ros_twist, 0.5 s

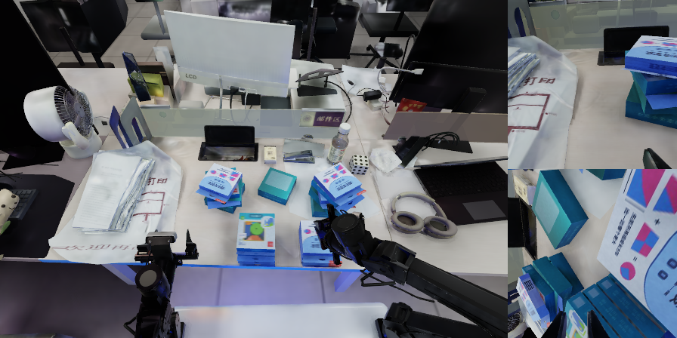R 249 -114 168, 70 33 -63, -62 -14 -77, 14. L 244 313 142, 99 5 -15, 4 -100 -7, 88. Camera -99 62 858, 63 1 -77, -1 -100 -2

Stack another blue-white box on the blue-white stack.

right_twist: {linear: {x: 0.058, y: -0.136, z: -0.001}, angular: {x: 0.12, y: -0.17, z: 0.31}}
right_gripper: {position: 0.015}
left_twist: {linear: {x: 0.000, y: 0.000, z: 0.000}, angular: {x: 0.00, y: 0.00, z: 0.00}}
left_gripper: {position: 0.088}
